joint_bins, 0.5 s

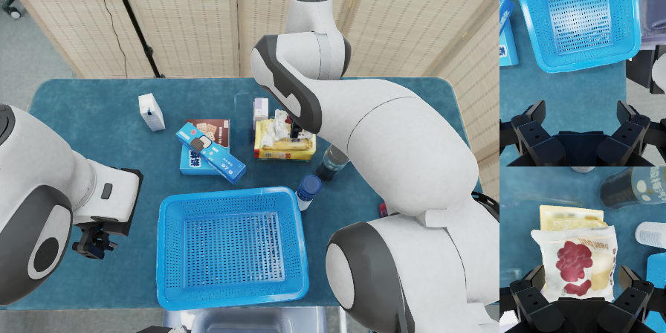R joints 10 47 6 -71 -2 101 55, 656 -81 128, -28 -4 -96, -95 -9 28, 85. L joints 1 -40 -1 -155 0 113 46, 325 250 298, -4 1 -100, -100 1 4, 85. Camera 239 3 854, 36 3 -93, 9 -100 1

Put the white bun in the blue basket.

128 116 128 104 127 153 129 255 128 128 128 128 128 128 128 255
